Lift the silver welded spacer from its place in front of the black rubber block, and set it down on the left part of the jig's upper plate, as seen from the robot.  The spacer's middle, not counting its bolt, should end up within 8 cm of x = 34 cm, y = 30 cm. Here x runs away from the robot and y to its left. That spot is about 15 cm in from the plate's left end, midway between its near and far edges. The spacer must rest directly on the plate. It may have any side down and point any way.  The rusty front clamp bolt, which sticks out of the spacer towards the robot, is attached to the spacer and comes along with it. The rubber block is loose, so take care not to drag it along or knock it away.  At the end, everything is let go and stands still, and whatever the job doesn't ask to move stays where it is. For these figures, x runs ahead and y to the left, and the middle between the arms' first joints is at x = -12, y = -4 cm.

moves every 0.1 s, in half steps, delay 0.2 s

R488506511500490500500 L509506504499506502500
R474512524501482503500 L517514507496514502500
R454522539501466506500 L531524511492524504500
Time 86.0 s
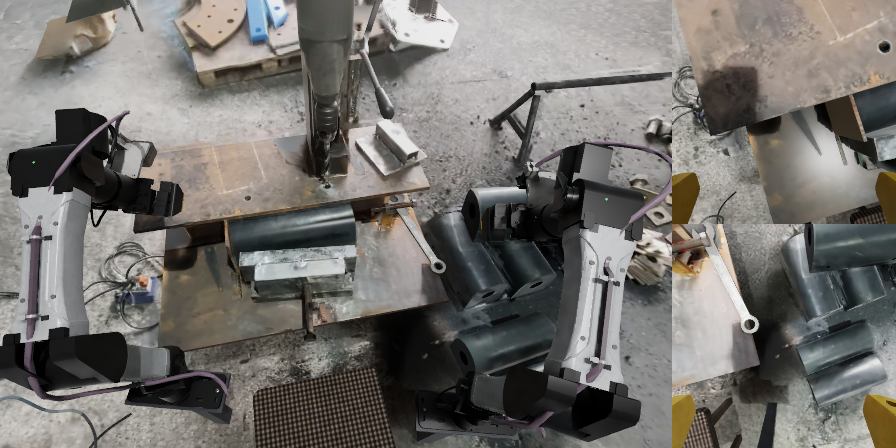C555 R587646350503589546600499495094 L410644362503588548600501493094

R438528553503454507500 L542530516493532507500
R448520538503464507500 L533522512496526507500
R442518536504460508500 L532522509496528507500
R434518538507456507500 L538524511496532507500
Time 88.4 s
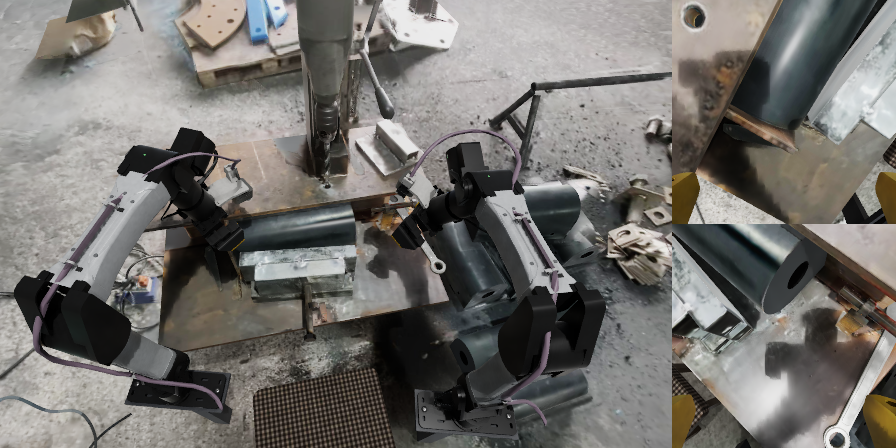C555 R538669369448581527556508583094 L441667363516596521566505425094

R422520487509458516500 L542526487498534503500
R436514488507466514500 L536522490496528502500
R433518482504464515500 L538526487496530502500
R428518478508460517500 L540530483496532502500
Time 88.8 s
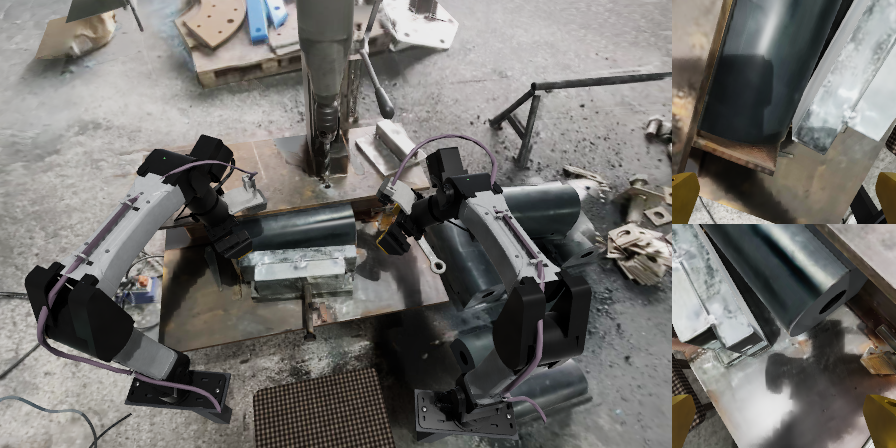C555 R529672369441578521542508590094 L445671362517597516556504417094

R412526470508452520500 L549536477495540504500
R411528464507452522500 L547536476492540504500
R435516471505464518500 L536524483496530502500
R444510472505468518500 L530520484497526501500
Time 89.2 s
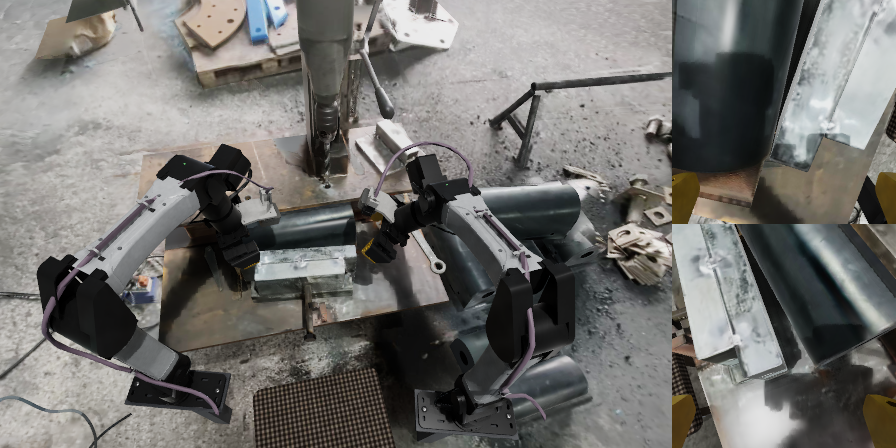C555 R518678365433574510522507597094 L452676358516598510540503408094

R449506476506470516500 L529518486497526501500
R448510473503470517500 L530520484497526501500
R455512474504474515500 L526520486497522501500
R461508479503478514500 L523516487497518501500
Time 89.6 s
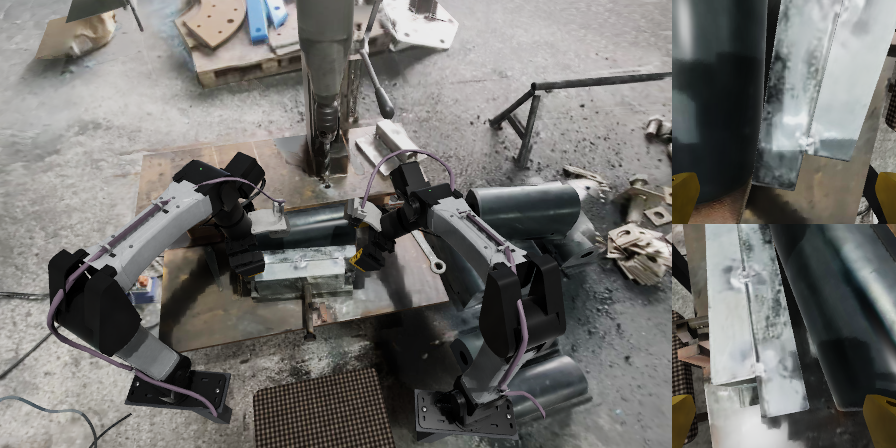C555 R511680362429570503509505600094 L456679356515599506530502404094

R467504481501480513500 L519512489497516501500
R471502483501482513500 L518512491498516499500
R472502484501484513500 L516512491498514499500
R472500484502484511500 L516512491498514499500
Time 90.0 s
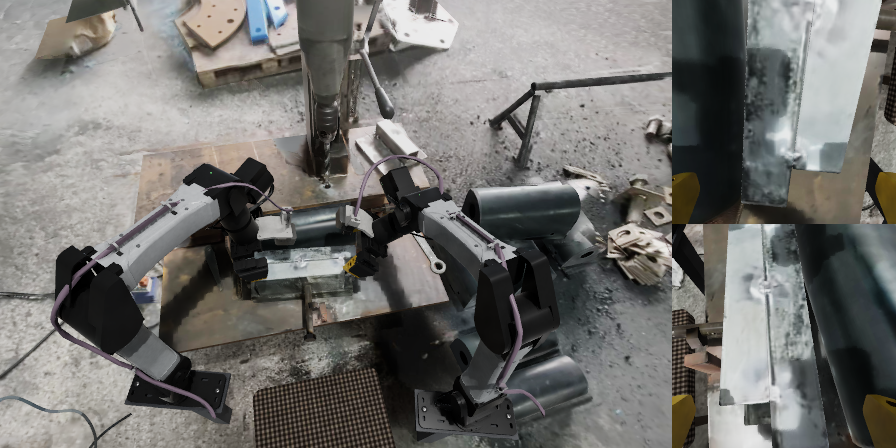C555 R506683359426568496498504600094 L459682354514599504521501402094

R472502484502484511500 L517510492498514499500
R476502486501486510500 L516510491498512499500
R482500488501490510500 L513508494498508499500
R485500490499492509500 L509506497498506499500
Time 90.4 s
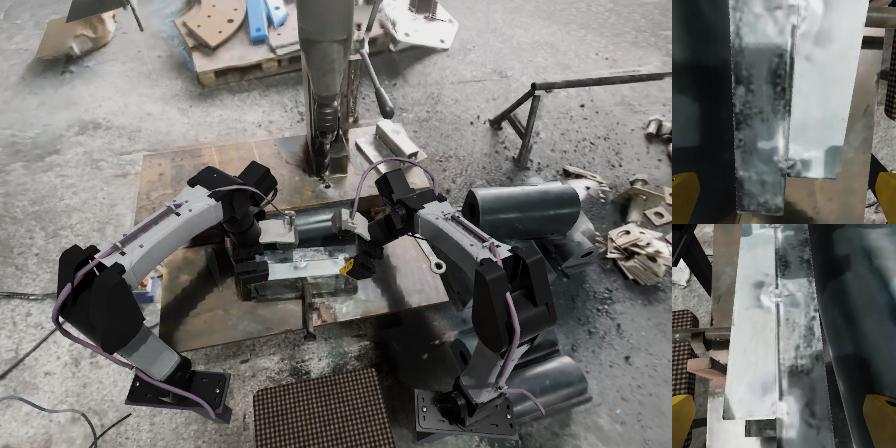C555 R503683358425566493492502600094 L460683353514599502516500401094

R487498491499494509500 L509504497498506499500
R486496493500494507500 L508504498499506497500
R487496494500494507500 L508502498
R487494494500494507500 L509502497
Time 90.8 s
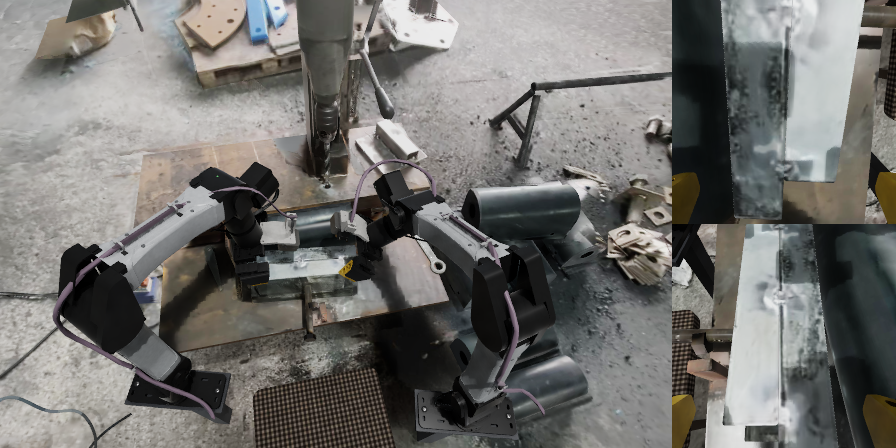C555 R503684357425565492491502600094 L460683353514599502515500401094

R487494494500494507500 L509502497
R487494494500494507500 L508502498
R487494494500494507500 L509502497
R491496496498496506500 L509502497
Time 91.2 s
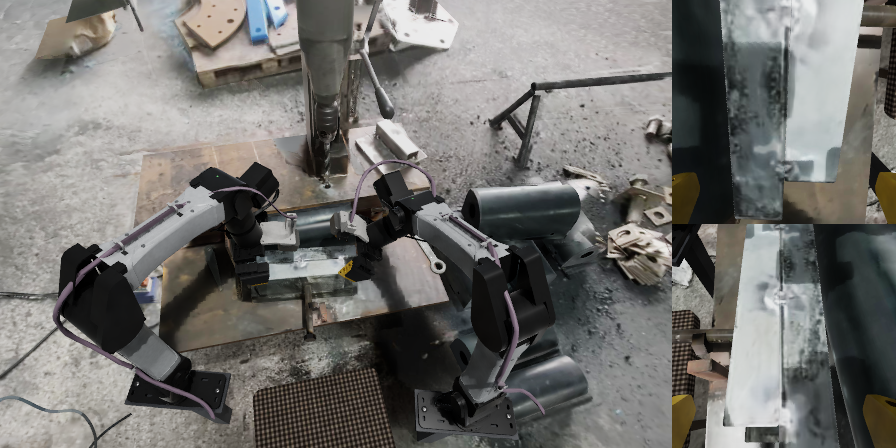C555 R502684357425565492491502600094 L460683353514599502515500401094

R494498498 L508502498
L508502498
L509502497
L509502497
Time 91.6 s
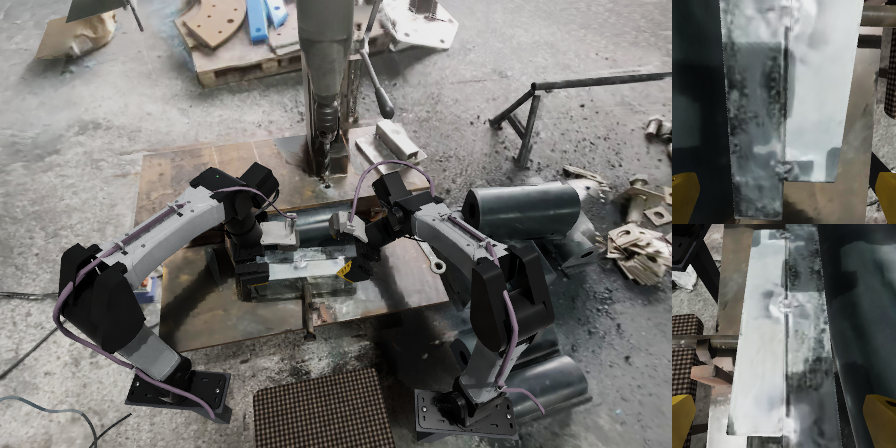C555 R501683356423563490489502599094 L460683353514599502515500401094

R498516496500502507500 L509514497499506502500
R497534491498504513500 L509526497498510506500
R499550483494504513500 L507538497497510508500
R500548486489504512500 L503542499498508511500
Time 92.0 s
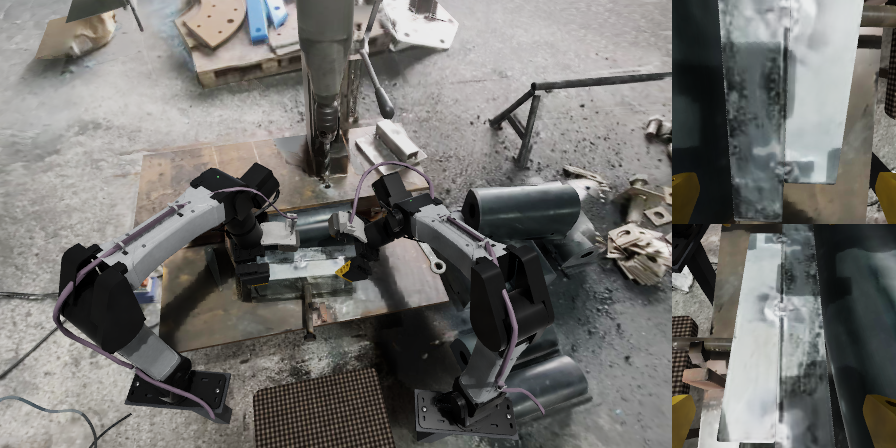C555 R500685357421561492489499599094 L460684352513599502514500401094

R501536491491504511500 L500538500499506509500
R502534494490504508500 L502532501500504507500
R499528466481498507500 L508526474493506503500
R493520438476492508500 L517522446487506498500
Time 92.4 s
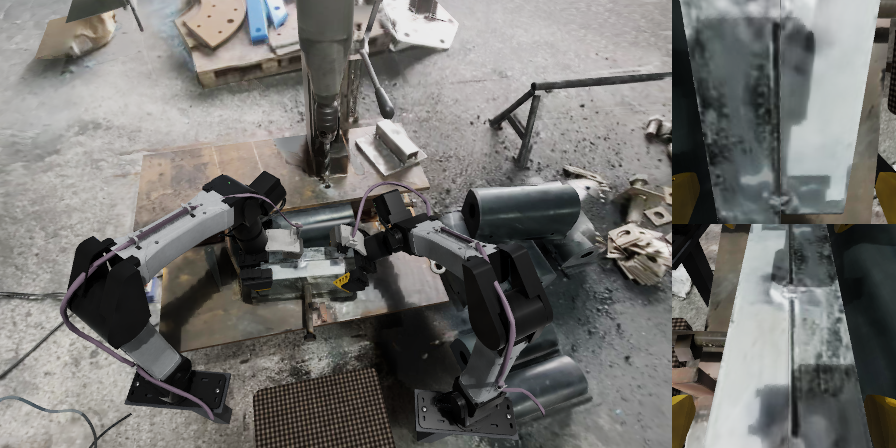C555 R499693355417555492489498599094 L461690352510600499512498401094

R496512430477492506500 L519514436486504496500
R497508414475490505500 L522504428487502491500
R498506417474490502500 L519500431485502490500
R496504430477492502500 L518498440485500490500
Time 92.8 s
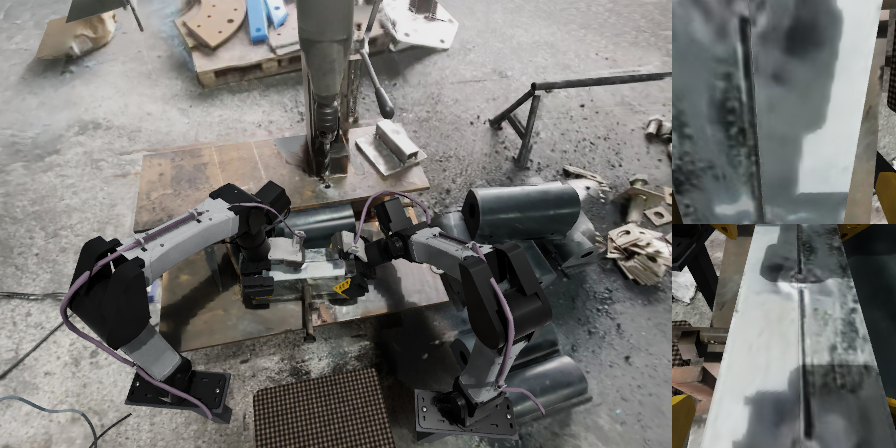C555 R499696352415552490487499599094 L461694348507600498510497401094

R498502467487496501500 L514496471493498493500
R500500493493502500500 L512494493499498494500
R503500514497506505500 L511500512502498497500
R506500528500508507500 L512504525506498499500
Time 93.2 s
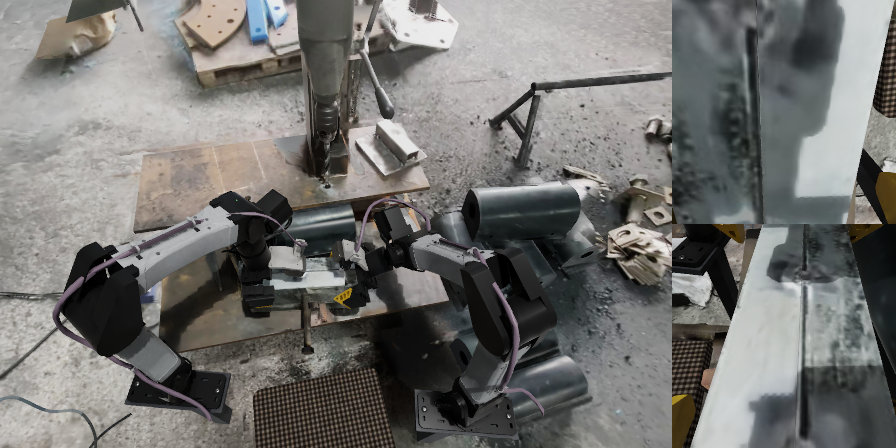C555 R499696347415551485485503599094 L462694344508600496510495401094

R507502526498508506500 L512504525507498500500
R509506518494508508500 L515504524507498500500
R511504517496508514500 L516502523510498499500
R511508509491506513500 L520506521507498500500
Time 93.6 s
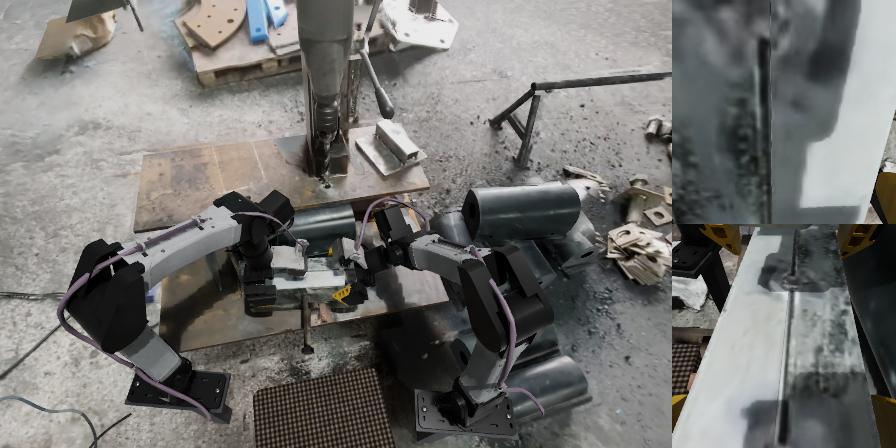C555 R498696349413548487485500599094 L463696345508600496510495401094

R511512502488506514500 L522508514
R510510499488504514500 L521508512
R511510498487504513500 L521504512
R510510499487504513500 L521504512
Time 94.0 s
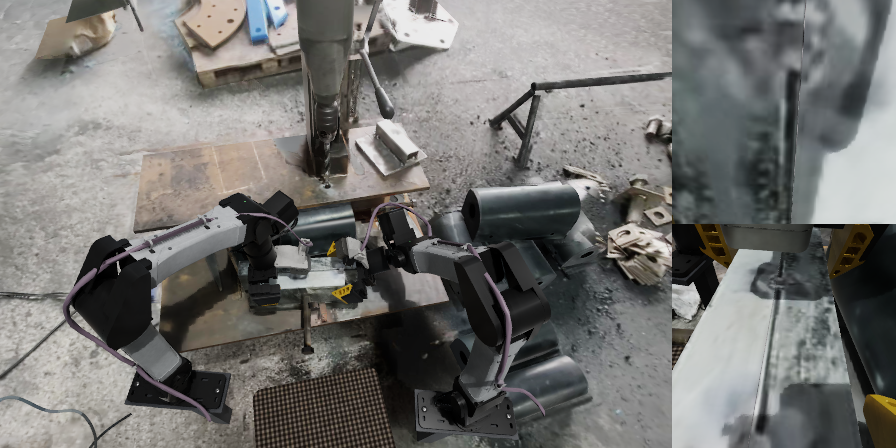C555 R498697351409540489487496599094 L465698347507600498511497401094

R509512501487504513500 L522504510
R510512499486504510500 L522504510
R510512499484504509500 L521504509
R509508501487504506500 L517500511
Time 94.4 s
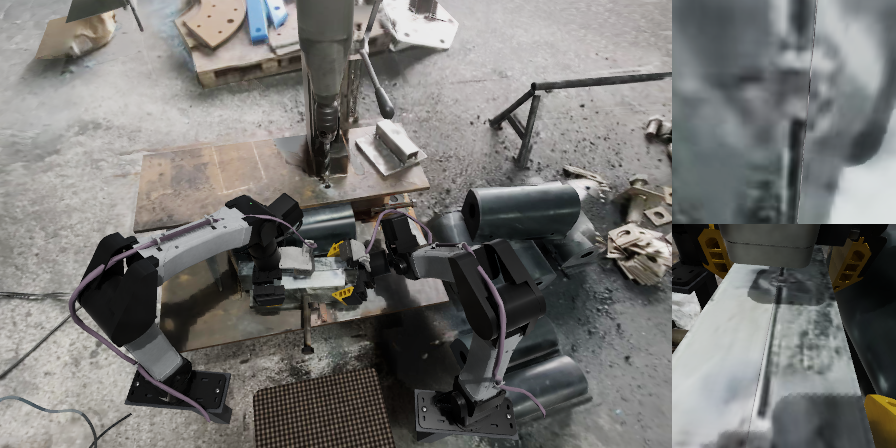C555 R498699351406533489487496599094 L467700347507600498511497401094

R511506502487504501500 L513498509
R511504502490506501500 L511496509
R511502505493506500500 L511494509
R511502505491506499500 L511494509
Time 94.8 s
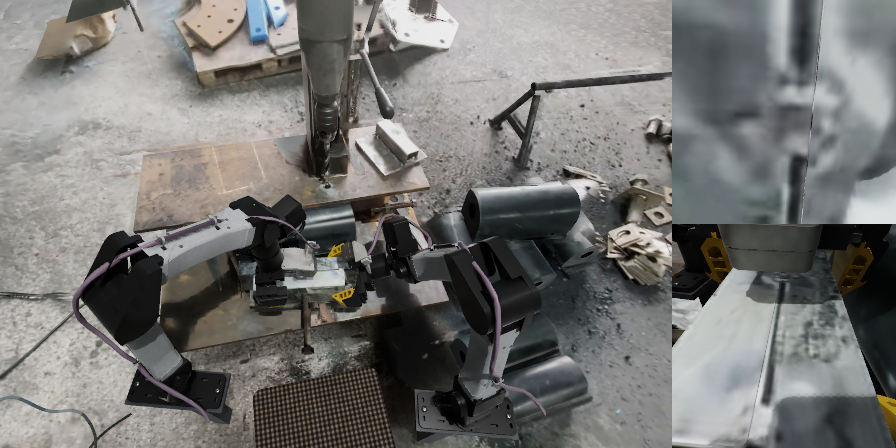C555 R498700350405529487486498599094 L467701347507600497512497401094

R510502507492506497500 L511494509
R510502507494504498500 L511494509
R510502507494504498500 L511494509
R509500508494504498500 L511494509
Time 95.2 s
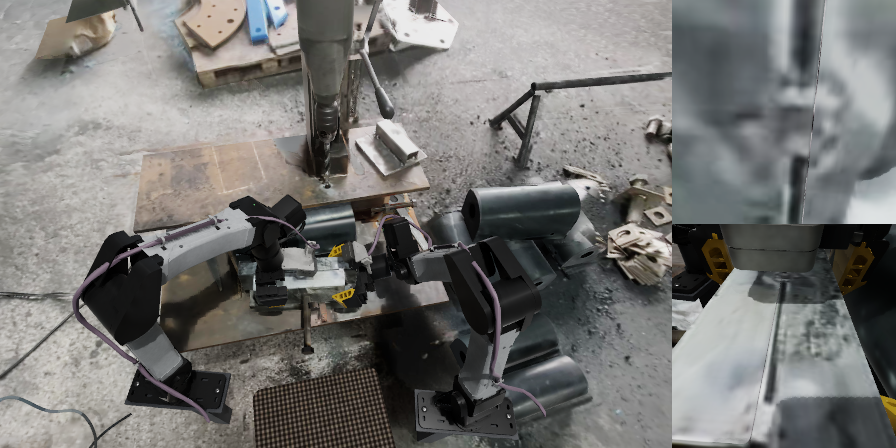C555 R498700350405528488487499599094 L468701347507600498512497401094

R509500508496506499500 L511494509
R509500511496506499500 L507494507
R509500508496506499500 L504496505
R509502508494504498500
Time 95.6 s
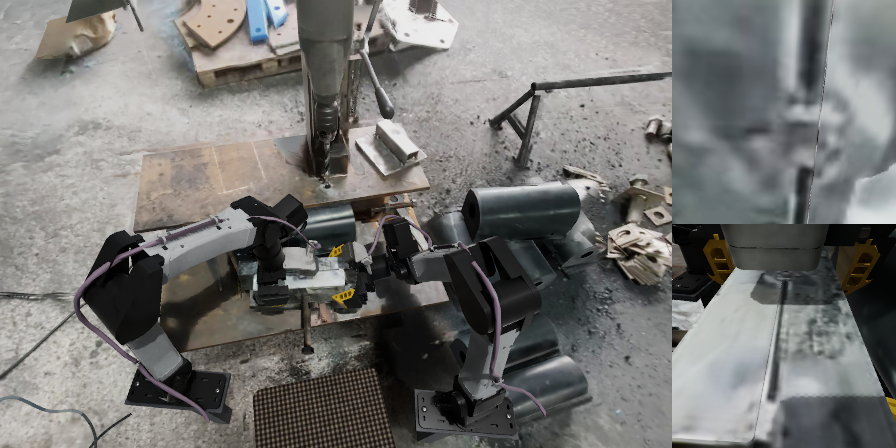C555 R498700350405528487487500599094 L468701348508600499511498401094

R510502507494504498500
R509502508495504497460 L502498501501500498460
R509500511497506498460 L502498501501500498460
R508498513498506499460 L500498507503500499460
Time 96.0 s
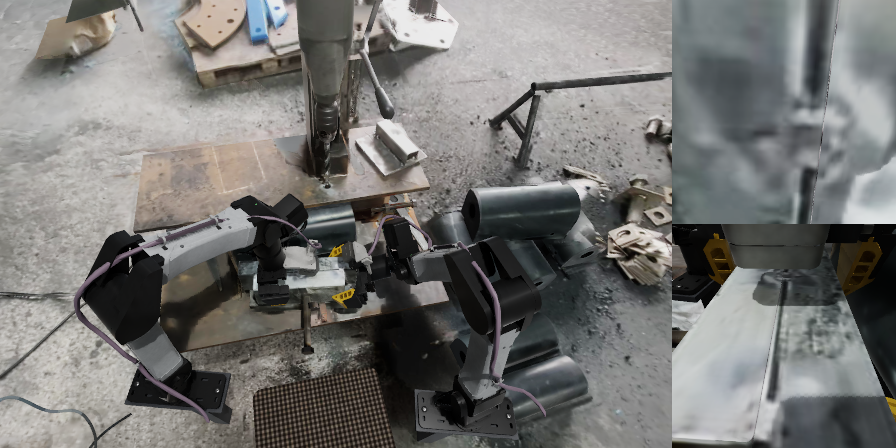C555 R498700349405528487487501599084 L469700348507600499511498401084

R508498513498506499460 L500498507503498499460
R508498513498506499460 L500498507503498499460
R508498513 L500498507
R508498513 L500498507
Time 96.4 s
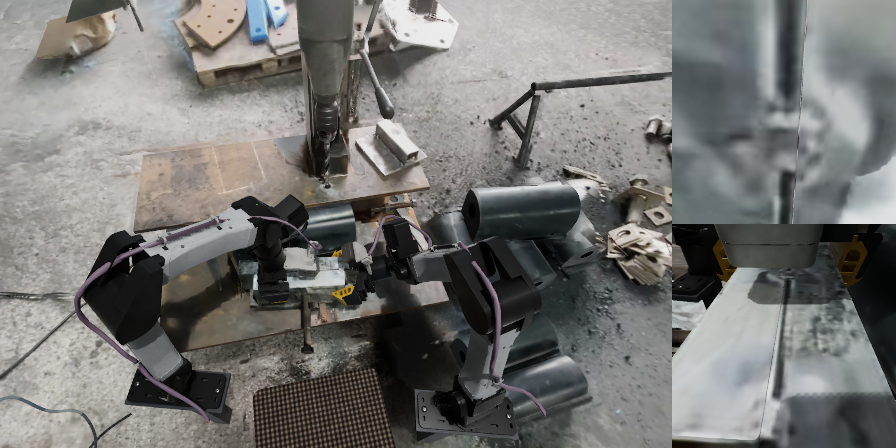C555 R498700349405529487487502599075 L469700347507600498511497401075

R508498513 L500498507
R508500513 L500498507
R508500513 L500498507
R508500510 L500498507
R507500512 L500498507
R507498512 L501498506
R508498510 L501498506
R507498512 L502498504
R507500512 L502498504
R507498512 L502498504
R508500510 L501498506
R507498512 L501498506
R508500510 L501498506
R507498512 L502498504
R501476503503502507490 L514468512511502491490
R493454496507500514490 L527440521519506482490
R492444494509496516490 L531424526523506477490
R490434493511492517490 L534410528525504473490
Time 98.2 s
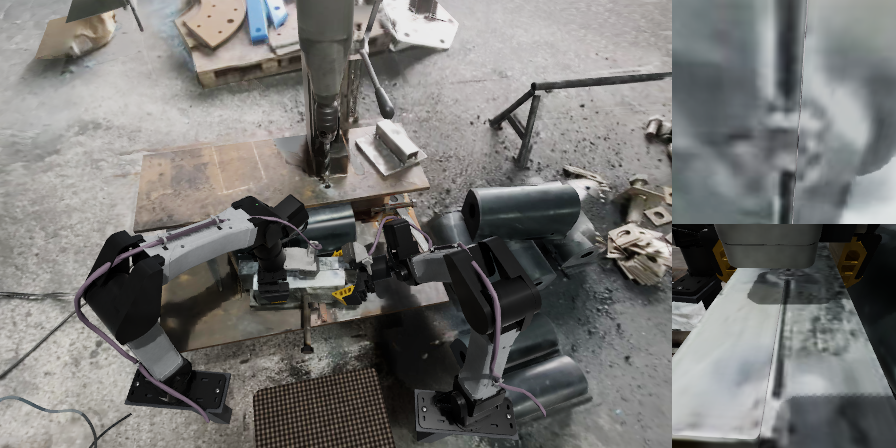C555 R498700349405527488488502599075 L469700347507600498510497401075

R492434494512492515490 L534412528525502473490
R492436494510492514490 L534412528525502473490
R492436494510492514490 L533412527523502472490
R492436494510492514490 L533412527523502472490
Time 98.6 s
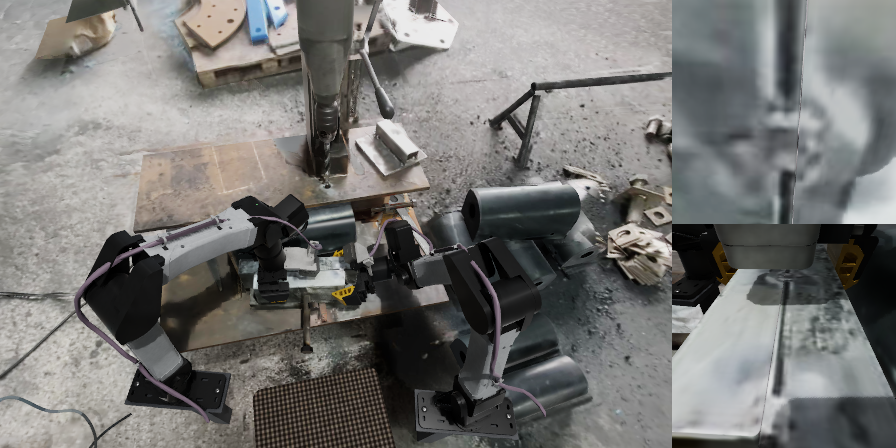C555 R498700349404526489489501599075 L469700348508600499510498400075

R492436494510492514490 L533412527525502473490
R492436494510490514490 L534412525525504473490
R492436494510492514490 L533412527525502473490
R492436497510492514490 L533412527523502472490
R493436496510492514490 L533412527523502472490
R493436496510492514490 L534412525522502474490
R493436496510492514490 L534412525524502475490
R493436496510492514490 L534412525524502475490
R498434489500494507490 L519406518518502483490
R503432485493498500490 L508398510513500492490
R503418488496494502490 L509382511517498489490
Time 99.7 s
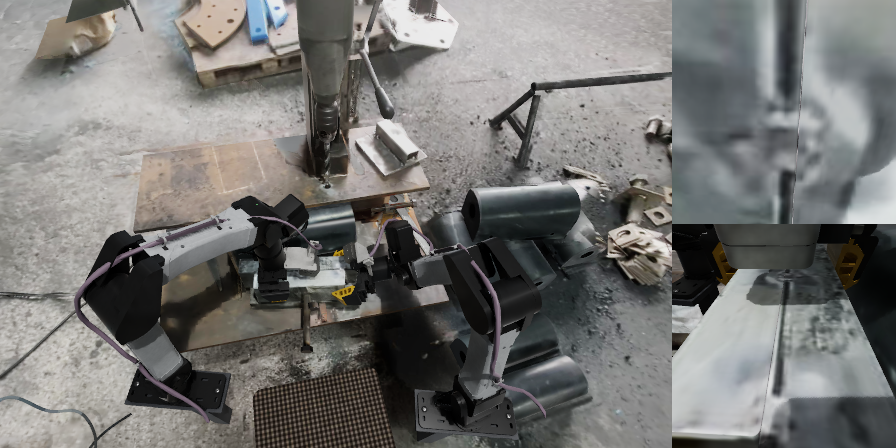C555 R499700349404526489489501599075 L469700348508600499509498400075

R499414497503492507490 L511378519526494491490
R501408503508488513490 L512370522533490491490
R503400502513486516490 L513360523540486491490
R507390504517484518490 L513352528545482490490
